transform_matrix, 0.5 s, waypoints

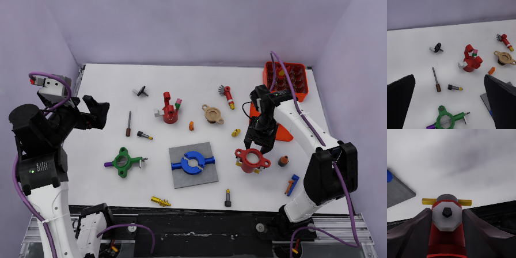R 243 -206 132, 2 1 -100, -36 -93 -2, 36. L 261 291 388, 95 -26 -16, -25 -96 11, 87. Camera -166 15 965, 51 0 -86, 0 -100 0
right matrix: 0.933 -0.358 0.024 0.243 -0.358 -0.934 0.010 -0.206 0.019 -0.018 -1.000 0.132; gripper: 0.036
left matrix: 0.183 -0.246 0.952 0.261 0.069 -0.963 -0.262 0.291 0.981 0.114 -0.159 0.388; gripper: 0.087

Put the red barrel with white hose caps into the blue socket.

right matrix: 0.992 0.126 0.006 0.234 0.126 -0.992 -0.001 -0.169 0.005 0.001 -1.000 0.139; gripper: 0.000
left matrix: 0.142 -0.283 0.948 0.260 0.042 -0.956 -0.292 0.286 0.989 0.081 -0.124 0.401
